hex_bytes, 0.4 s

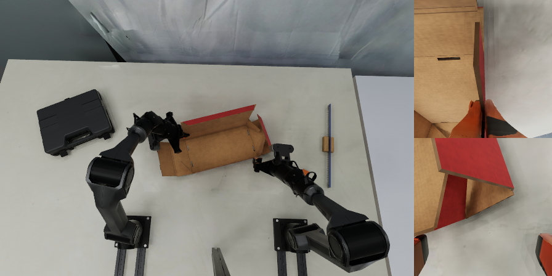R 239 925 196, -18 87 45, 97 22 -4, 99. L -85 904 304, 58 80 14, -25 1 97, 2. Camera 971, 0 95 31, 100 0 0

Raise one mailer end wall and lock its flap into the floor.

8A880C85394A78F5B60007FA82D7F88787F079EFFF
